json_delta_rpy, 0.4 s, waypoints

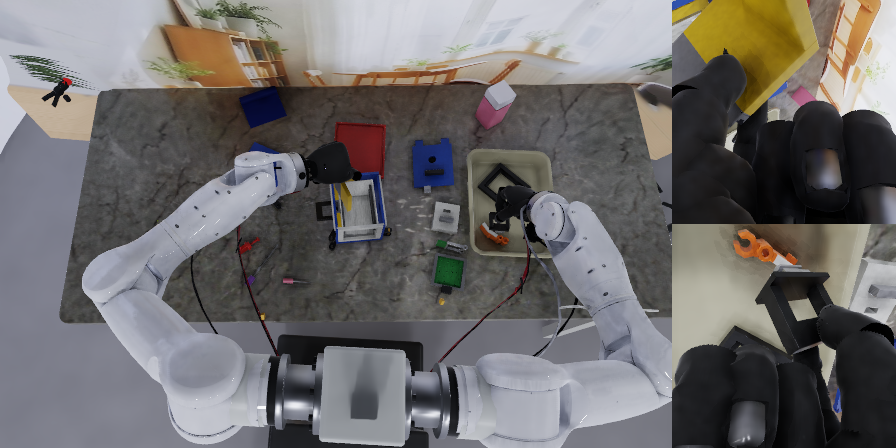R 451 -345 101, -11 64 -76, -78 42 46, 10, tips -2 -135 206, 2 -144 193, -25 -123 111, 3 -113 108, 6 -116 93. L 494 58 217, 7 -14 -99, 45 -88 16, 8, tips 25 146 191, 31 157 180, -4 137 98, 19 125 96, 23 129 78. Camera -14 32 1277, 34 2 -94, 4 -100 0

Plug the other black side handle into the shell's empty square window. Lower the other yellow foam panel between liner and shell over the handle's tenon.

{"right": {"position": {"x": -1.0, "y": 9.6, "z": 2.7}, "rotation": {"roll": 9.9, "pitch": -1.4, "yaw": -1.8}, "grip": 0.00, "thumb": {"thumb_x": -0.2, "thumb_y": 0.4, "thumb_z": 0.3}, "index": {"index_x": -0.1, "index_y": -0.2, "index_z": 0.2}}, "left": {"position": {"x": -7.0, "y": -61.2, "z": -4.1}, "rotation": {"roll": -0.1, "pitch": -0.2, "yaw": -11.5}, "grip": 0.00, "thumb": {"thumb_x": -0.1, "thumb_y": -0.1, "thumb_z": 0.1}, "index": {"index_x": 0.0, "index_y": 0.1, "index_z": 0.1}, "middle": {"middle_x": -0.1, "middle_y": 0.1, "middle_z": 0.0}}}
